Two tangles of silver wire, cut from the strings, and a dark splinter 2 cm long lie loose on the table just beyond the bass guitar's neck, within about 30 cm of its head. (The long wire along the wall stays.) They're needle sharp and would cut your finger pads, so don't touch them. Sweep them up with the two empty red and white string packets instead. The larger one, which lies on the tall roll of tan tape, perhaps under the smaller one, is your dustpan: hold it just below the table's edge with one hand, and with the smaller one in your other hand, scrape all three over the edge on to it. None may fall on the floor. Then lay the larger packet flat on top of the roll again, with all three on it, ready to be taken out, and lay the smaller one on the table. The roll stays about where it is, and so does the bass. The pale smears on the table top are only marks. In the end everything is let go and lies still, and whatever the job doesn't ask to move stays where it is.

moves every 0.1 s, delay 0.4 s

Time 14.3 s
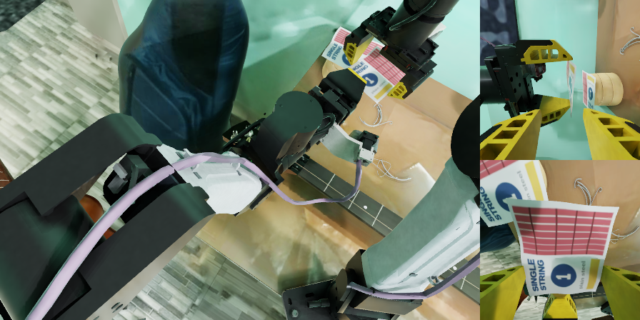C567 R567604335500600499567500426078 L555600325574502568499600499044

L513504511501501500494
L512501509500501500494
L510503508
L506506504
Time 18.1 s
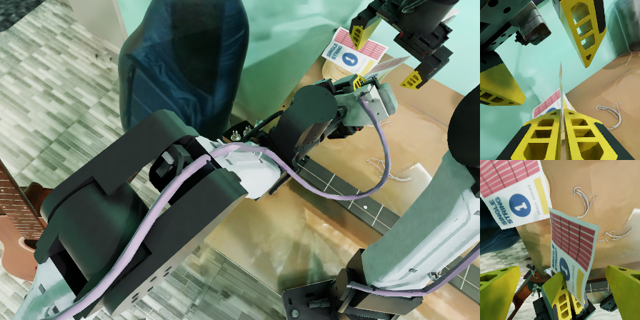C567 R569598337500600500567500425086 L563604331574500567563534430002

R500499501500500500482 L500501500495500496499
R500500500500500500482 L500501500497500498499
R500500499500500500482
R500500499500500500482
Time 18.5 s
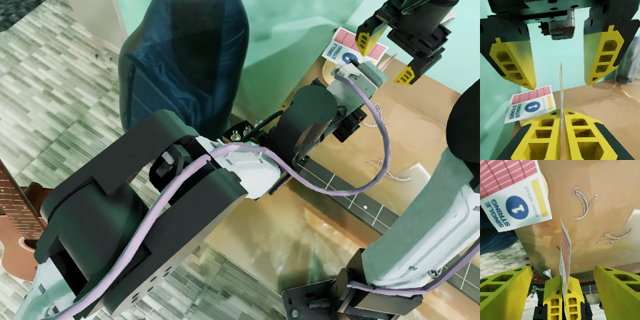C567 R569599337500600499567499426058 L563604331574500567567504426002

R500501499500500500482
R500500499500500500482
R500501499500500500484
R500500499500500500488
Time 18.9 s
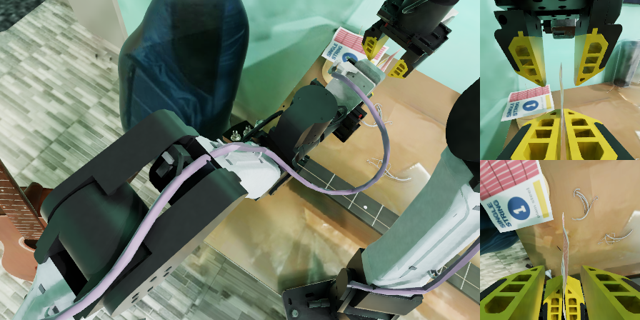C567 R570599338500600500567500426034 L563604331574500567567500426002

R500501499500500500491
hold
hold
hold
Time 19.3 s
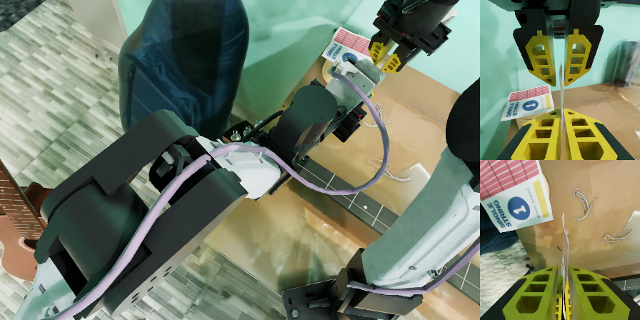C567 R570599337500600499567499426004 L563604332574500567567500426002

hold
L500499500500500500529
L500499500500500500529
R499498500 L500499501500500500520
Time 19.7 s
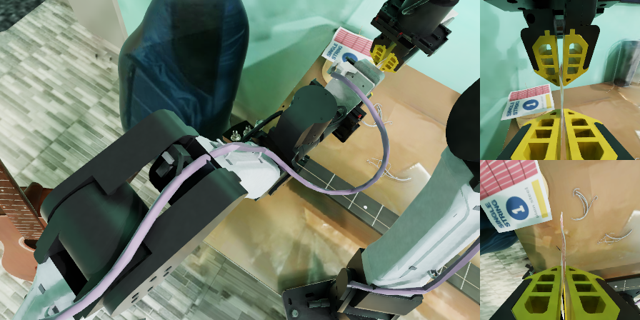C567 R570600337500600499567499426002 L563604331574500567567500426002

R499497500
R499497500
R499497500
R500497500 L495498495500500500505
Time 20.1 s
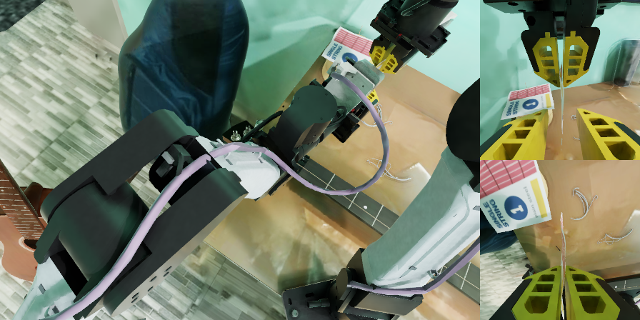C567 R570600337500600499567499426002 L563604331574501567567500426030

R500497500 L489498489500500500505
R500497500 L476498482498501499513
R500497500 L467486478497501495510
R500497500 L475468484500501492506
L482455502497502486500
L488456515491503482500
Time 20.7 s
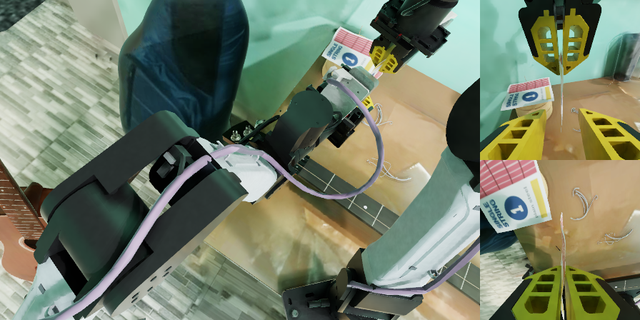C567 R570600337500600499567499426002 L560612329574508566567499426039

R504501494 L487466521484504482500
R508502488499499500499 L487472523480504483500
R515505476499497499499 L491473519480505484506
R521507468499496499499 L494473515480506485506
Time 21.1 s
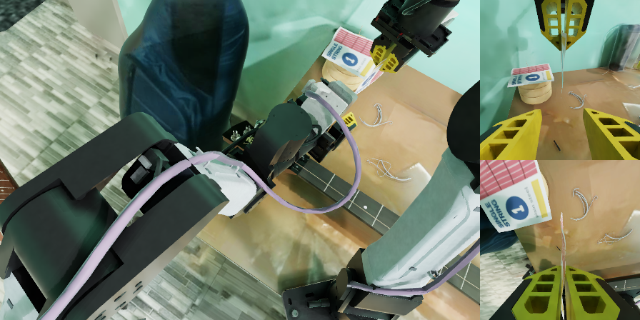C567 R570600337500600499567500426002 L553611325575510565566494425044

R522508469499496499499 L497473510483506486500
R523508471500495499499 L496473510484506487500
R524509472500494498499 L495473511485505487500
R523511470500494499499 L495473512485505488500
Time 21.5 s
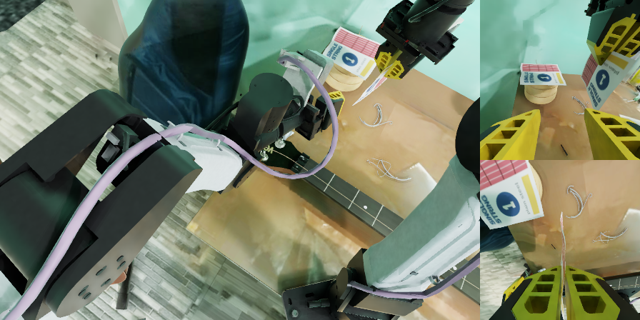C567 R572600332500600499568499426002 L548609333577512562563472427048

R524510468500494498499 L494474514485505488505
R524510468500493498499 L494476514484505488505
R523510470499493498499 L494480512485505489500
R524511469499493499499 L494484512484505489500
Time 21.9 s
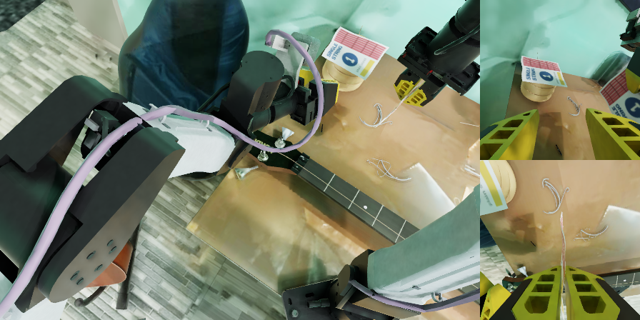C567 R579601321500600498570498428002 L546608337581515557557453432050

R524511468499492499499 L494489512483505490500
R523511468499492499499 L495492512483505490500
R523510468499492499499 L494497514481505490505
R523511467499492499499 L493502514479505491505
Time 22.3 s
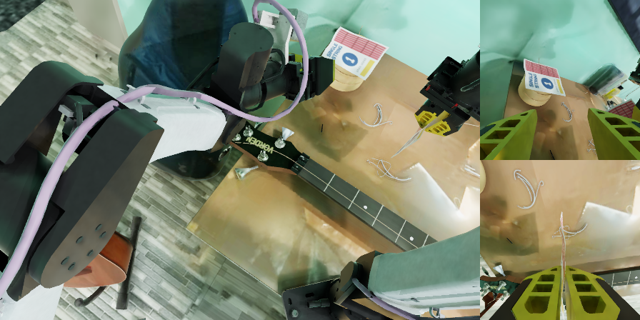C567 R587603308502600498572497431002 L544603342585515551548437439054

R521511470498492499499 L494504512480505492500
R517510475498493500499 L494503515479505491500
R514508482499493500499 L496502517477506489500
R508507489499494500499 L501505521475507488500
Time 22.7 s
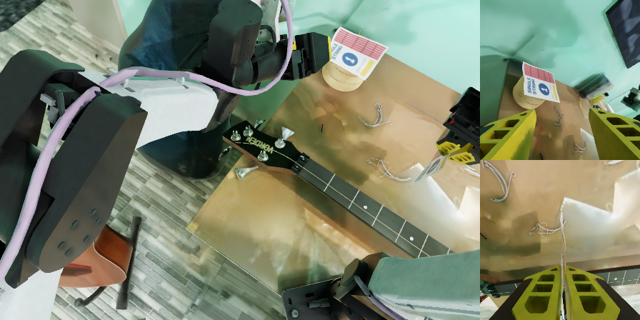C567 R593605298503600498575496434002 L542600346587514547541426446057

R504506495499496500499 L504509523473507488500
R501505499499497501499 L511515524472507488500
R500506499 L515518521473507489500
R500506500 L513516514478506492500
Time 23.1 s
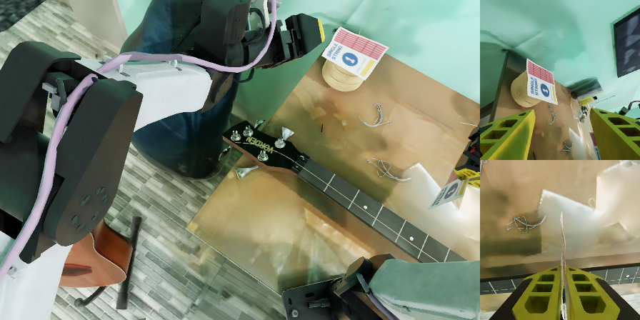C567 R599606290504600497577495437002 L540600352590514541531414459058

R500506500 L511515511481505493500
R499505500 L509510510484504494500
R499505499 L509507511486503494500
R499504499 L507507510488503495500
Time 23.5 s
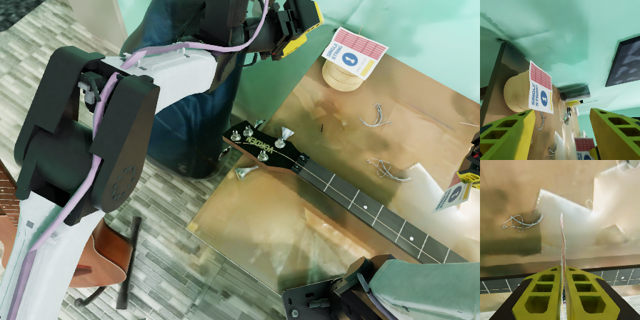C567 R600606289505600497579494439002 L544605362594511532518404480058

R500504500 L506508508489502497500
R500502500 L504508506490502497500
L504508505491502498500
L504507505492502498500
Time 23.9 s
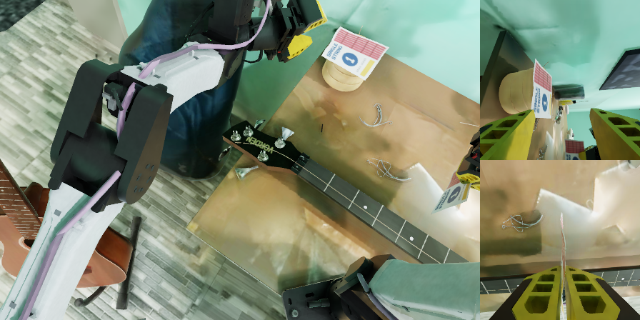C567 R600607289505600497579494440002 L547607365595510528513401490058

L504507506492502498500
L503508505493501498500
L502507503494501499500
L500507501495501499500
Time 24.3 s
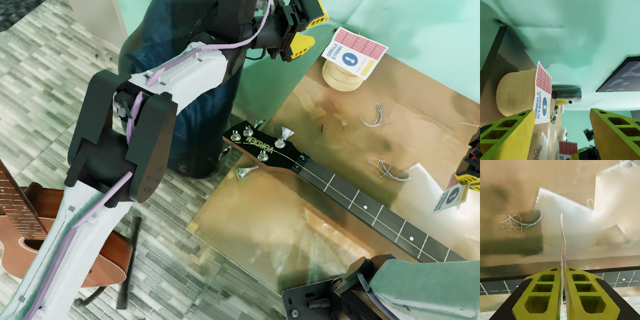C567 R600608289504600496579494439002 L549609367596509526510401497058

L500504500496501499500
L499502500
hold
hold
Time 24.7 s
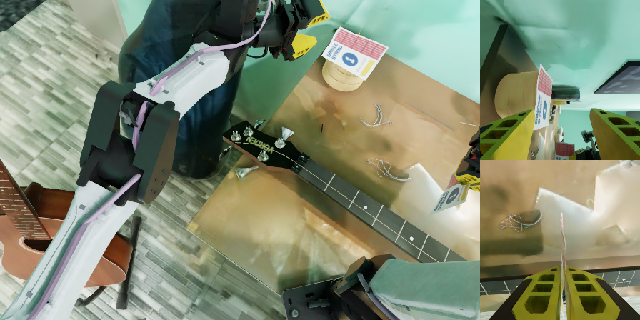C567 R600608289504600496579494439002 L550610368596509525508400502058

hold
hold
hold
hold
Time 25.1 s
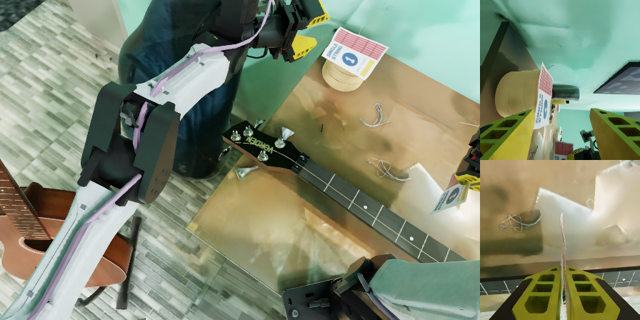C567 R600608289504600496579494439002 L550610368597508524508400503058

hold
hold
hold
hold
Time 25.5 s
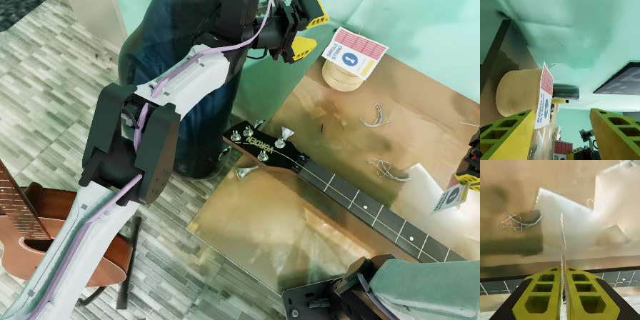C567 R600608289504600496579494439002 L550611368597508524508400504058

hold
R498507504500498499508 L500506500
R497515508499496498500 L499514500
R494527513499493496500 L499522500
R493536517498491495500 L500528499501501501500
R497528514498493495500 L500523499
R503523511500497495500 L503514497
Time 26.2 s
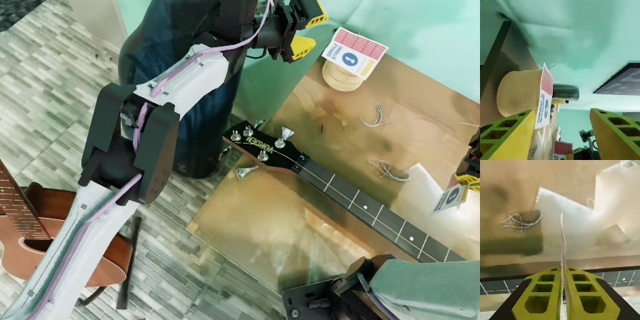C567 R600608289504600496579494440002 L549611368597508524508400504058

R506520509501499495500 L506501495
R505522505501500496500 L510493493504501499500
R503524504500500497500 L513493492504500499500
R503516504500500497500 L515493490503500499500
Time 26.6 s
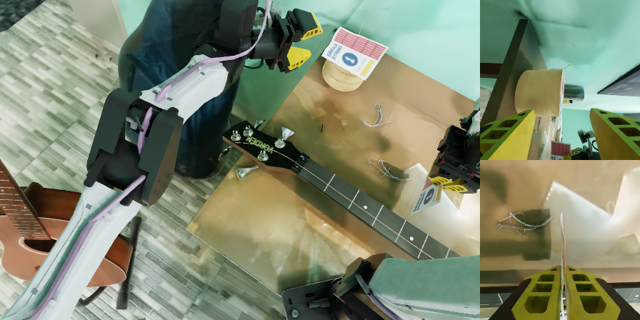C567 R596617292505600494585493447003 L549620368597510523509401507058

R503510504500500497500 L518492488
R503505504501500497500 L518488488
R502504502 L515483491503499499500
R501504501 L512478494504499499500
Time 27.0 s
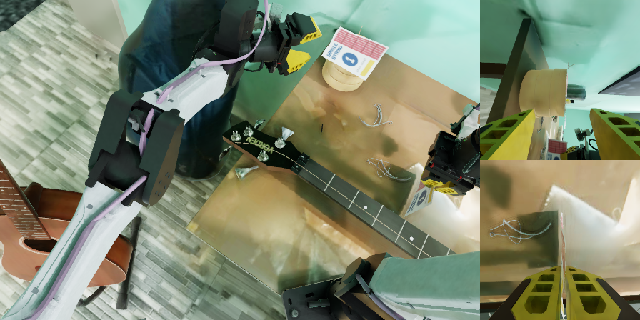C567 R597623292506600494585492448003 L550621367597510523508401506058

R500503501 L510474496504498498500
R500503500 L511474496504498499500
L512474494504499499500
R500502499 L512474494503499499500
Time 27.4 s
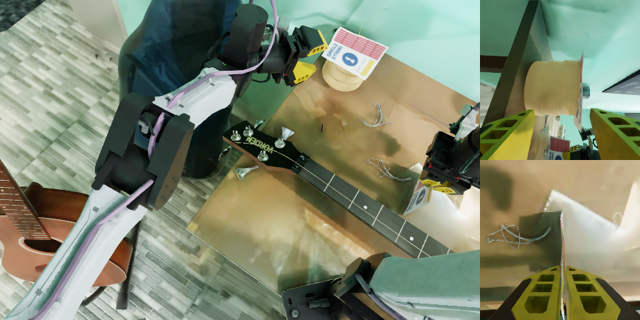C567 R597624293507600495585491447003 L554625364597511522509401507058

R499502499 L510474495503499499500
R499502499 L507474497503499499500
R500502499 L505474498503499499500
R500502499 L504474498503499499500
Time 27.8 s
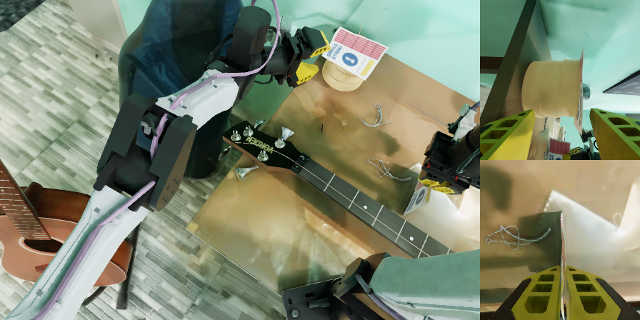C567 R597624294508600495585490448003 L556625363597511523509401507058

R500502499 L504474498503499499500
R500502499 L504475498503500498500
R500502499 L504477499504500498500
R500502499 L502485500
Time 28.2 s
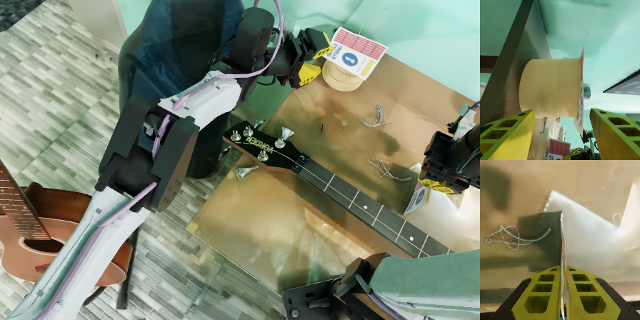C567 R597624294509599495585490448003 L557625363597511523509401507058

R500502499 L500495501
R500502499 L499502501
R500502499 L499504501
R500502499 L499504501
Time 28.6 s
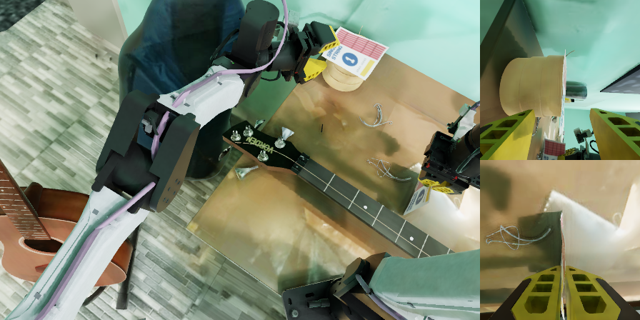C567 R597624294509599495585490448003 L558618362597509523508400504058

R500502499 L499504500
R500502499 L499504501
R500502499 L499504501
R500502499 L499504500
R500502499 L500504500
R500502499 L500504500
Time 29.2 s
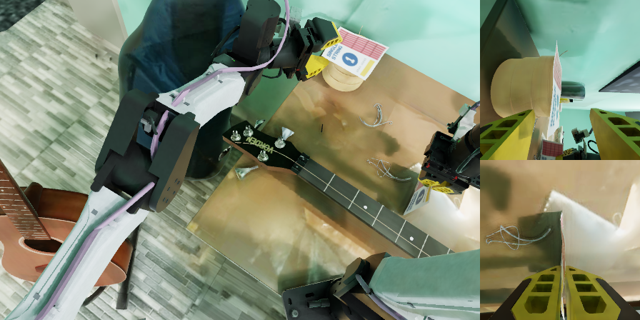C567 R597624294509599495585490448003 L558617362597509524508400503058

R500502499 L500504500
L500504500
R500502499 L500504500
R500502499 L500504499
R500502499 L500504500
R500502499 L500504500
R500502499 L500504500
R500502499 L500504499499500501491
R500502499 L500504499499500500491
R500502499 L500504500499500500482
R500502499 L500503500499500500482
R500502499 L500503500499500501482
R500502499 L500503500499500501482
